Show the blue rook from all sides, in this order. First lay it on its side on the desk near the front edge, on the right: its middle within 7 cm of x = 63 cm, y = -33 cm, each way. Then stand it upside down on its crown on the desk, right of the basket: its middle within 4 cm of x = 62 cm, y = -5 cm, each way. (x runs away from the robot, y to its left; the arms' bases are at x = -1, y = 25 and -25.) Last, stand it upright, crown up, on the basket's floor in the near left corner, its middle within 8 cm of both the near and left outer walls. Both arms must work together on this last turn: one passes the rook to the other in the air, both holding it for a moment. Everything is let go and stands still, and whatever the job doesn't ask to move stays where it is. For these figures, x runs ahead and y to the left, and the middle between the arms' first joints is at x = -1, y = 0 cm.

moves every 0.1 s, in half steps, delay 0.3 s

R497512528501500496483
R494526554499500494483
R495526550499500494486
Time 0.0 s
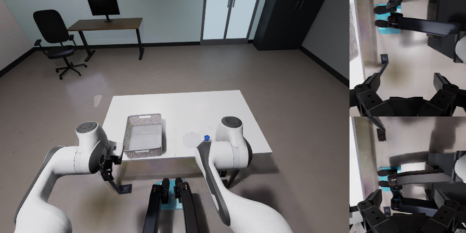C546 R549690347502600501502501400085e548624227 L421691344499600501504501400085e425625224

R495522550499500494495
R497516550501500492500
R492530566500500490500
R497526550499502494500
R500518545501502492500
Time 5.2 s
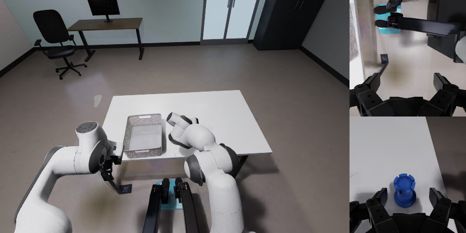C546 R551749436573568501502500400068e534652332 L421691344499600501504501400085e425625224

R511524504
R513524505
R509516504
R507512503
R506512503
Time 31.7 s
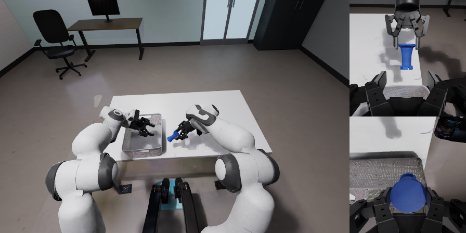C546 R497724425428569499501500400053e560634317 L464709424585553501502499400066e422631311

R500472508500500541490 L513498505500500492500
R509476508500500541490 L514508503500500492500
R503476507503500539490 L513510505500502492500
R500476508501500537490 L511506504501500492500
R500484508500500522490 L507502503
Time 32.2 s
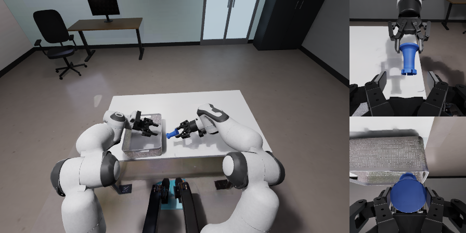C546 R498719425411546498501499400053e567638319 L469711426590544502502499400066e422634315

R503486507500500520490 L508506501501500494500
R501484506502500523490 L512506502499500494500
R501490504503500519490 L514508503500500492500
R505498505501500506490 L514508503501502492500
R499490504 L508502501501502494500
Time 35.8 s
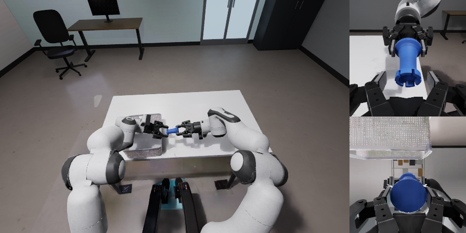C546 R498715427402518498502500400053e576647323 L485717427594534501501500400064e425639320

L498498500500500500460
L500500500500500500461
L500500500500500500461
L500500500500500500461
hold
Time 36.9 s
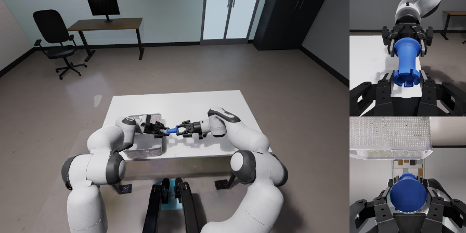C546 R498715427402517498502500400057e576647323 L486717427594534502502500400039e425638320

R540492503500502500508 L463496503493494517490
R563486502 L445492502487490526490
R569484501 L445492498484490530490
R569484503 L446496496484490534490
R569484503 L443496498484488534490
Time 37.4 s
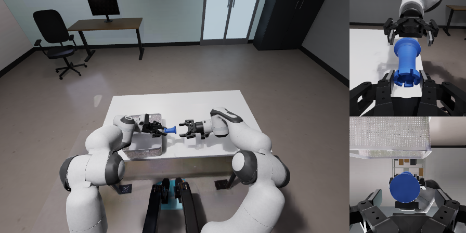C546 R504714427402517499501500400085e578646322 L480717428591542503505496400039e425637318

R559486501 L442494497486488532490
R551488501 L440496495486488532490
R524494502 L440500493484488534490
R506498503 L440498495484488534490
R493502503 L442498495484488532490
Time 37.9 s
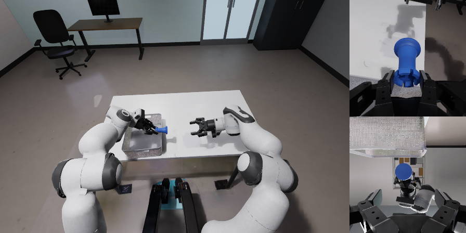C546 R521710427402517499501500400085e582646320 L465715427575566505519486403039e425631312

R498502502 L442500495484488532490
L445504492484488534490
L448502494484488534490
L450504493484490532490
L450508495484490532490
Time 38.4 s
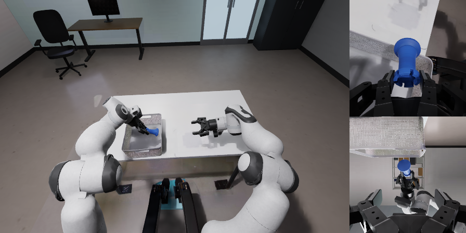C546 R523709427402518499501500400085e583646320 L449715426552585501535480408039e426630310

L452514495484488534490
L456516496484488534490
L460518495484488532490
L460518495484488532490
L464522495484488534490
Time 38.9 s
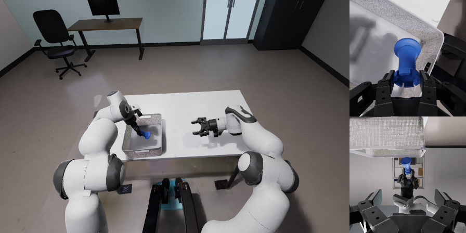C546 R523709427402517499501500400085e583646320 L436717424525596492550480416039e429631312

L470524496486488534490
L472530497486488534490
L472532495484488532490
L476534496484488532490
L478536496486488534490
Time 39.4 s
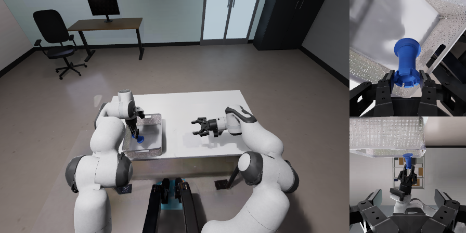C546 R523709427402517499501500400085e583646320 L427723423498598480564486425039e433637318

L483538495486488534490
L485540495484488532490
L486548497490492521490
L488552498496498509490
L489544494499498504490
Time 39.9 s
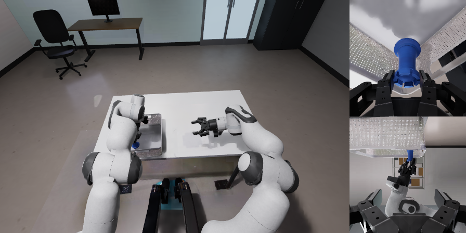C546 R523709427402517499501500400085e583646320 L421733420473590465575496434039e439647326

L491528494
L496524497
L496524497
L497522495
L498518498
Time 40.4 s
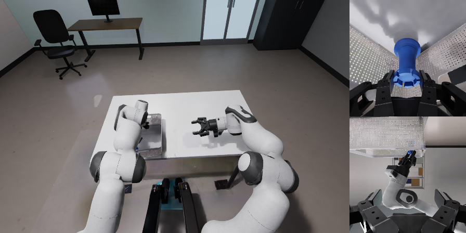C546 R523709427402517499501500400085e583646320 L419744419468586461577499436039e441653330

L500516500
L500516500
L498516498
L498516498
L498508500
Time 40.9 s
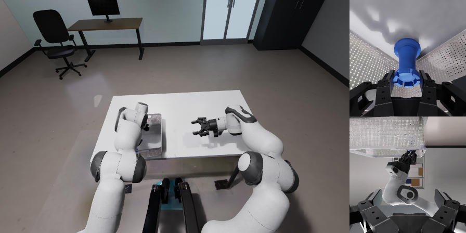C546 R523709427402517499501500400085e583646320 L418748419468586461577500436039e441654330

L500504500
L500504500
L500504500
L500504500
L500504500
L500504500
L500504500
L500504500
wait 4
L500502500500500500521
L500502500500500500521
L500502500500500500521
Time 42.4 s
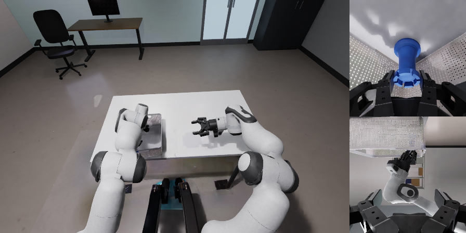C546 R523709427402517499501500400085e583646320 L418750418468586461577500436039e441654331

L500498500500500502514
L508472510500500502505
L514452515
L518426522
L516418521
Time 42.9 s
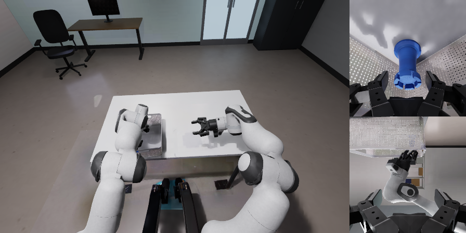C546 R523709427402517499501500400085e583646320 L418750419468586461577500436060e441655331

L515412519
L511410516
L510418514
L508426512
L503462507
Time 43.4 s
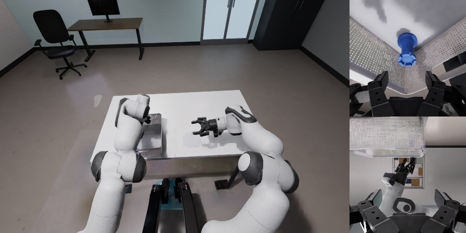C546 R523709427402517499501500400085e583646320 L422731423467586461577501436060e441655331

L500490502
L498506500
hold
hold
hold
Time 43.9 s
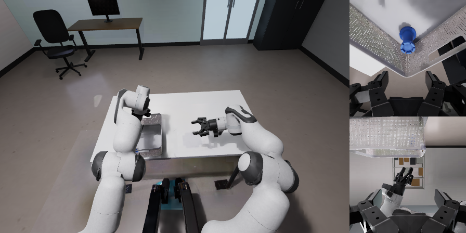C546 R523709427402517499501500400085e583646320 L424719425467586461577500436060e439658333

hold
hold
hold
hold
hold
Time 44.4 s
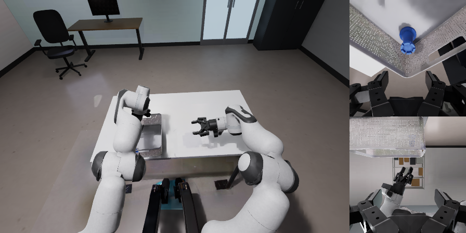C546 R523709427402517499501500400085e583646320 L424719425467586461577500436060e439658333

hold
hold
hold
hold
hold
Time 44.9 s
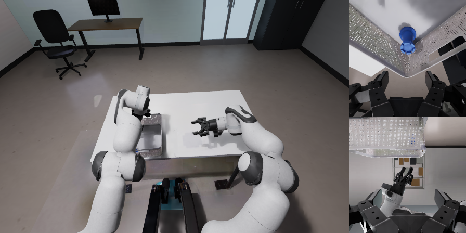C546 R523709427402517499501500400085e583646320 L424719425467586461577500436060e439658333

hold
hold
hold
hold
hold
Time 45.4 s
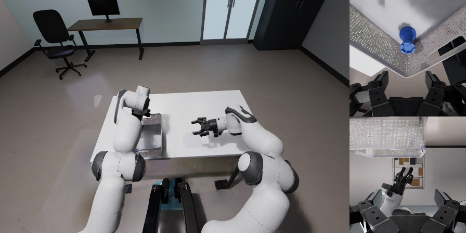C546 R523709427402517499501500400085e583646320 L424719425467586461577500436060e439658333

done
